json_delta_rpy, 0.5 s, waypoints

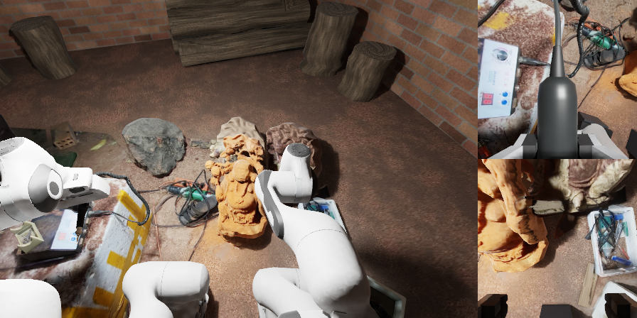R 338 -193 473, 3 -2 -100, 1 -100 2, 77. L 170 470 628, 2 -2 -100, 32 -95 3, 28. Camera -123 -29 1259, 63 3 -78, 5 -100 0

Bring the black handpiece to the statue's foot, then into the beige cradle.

{"left": {"position": {"x": -36.9, "y": 82.4, "z": 31.0}, "rotation": {"roll": 1.3, "pitch": 1.4, "yaw": -6.3}, "grip": 0.00}}
